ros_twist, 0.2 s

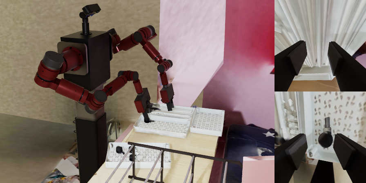R 400 0 58, 22 24 -95, 6 -97 -23, 47. L 509 173 47, 26 0 -97, 0 100 0, 38. Camera 938 -1681 851, -32 88 -34, 94 34 0

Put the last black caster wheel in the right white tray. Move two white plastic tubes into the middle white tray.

right_twist: {linear: {x: -0.003, y: -0.003, z: -0.028}, angular: {x: 0.00, y: -0.01, z: -0.05}}
right_gripper: {position: 0.047}
left_twist: {linear: {x: 0.001, y: 0.000, z: -0.017}, angular: {x: 0.00, y: 0.00, z: 0.00}}
left_gripper: {position: 0.037}
